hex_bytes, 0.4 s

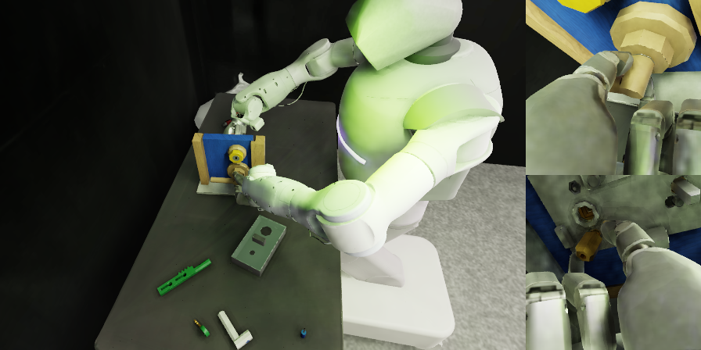R -102 746 812, 22 21 -95, 45 -89 -9, 34, tips -52 -68 200, -49 -110 198, -29 -73 101, -9 -76 96, 11 -84 87. L -91 744 712, -33 12 94, 15 99 -7, 16, tips -42 84 192, -44 113 194, -23 80 98, -2 81 92, 15 86 84. Camera 826, 0 72 70, 100 0 0

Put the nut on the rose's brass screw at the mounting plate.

7F38057E98EE7CA5659BF800800800800800800800800800800800800800800800800800800800800800FFF800800800800800800800800800800800800800800800
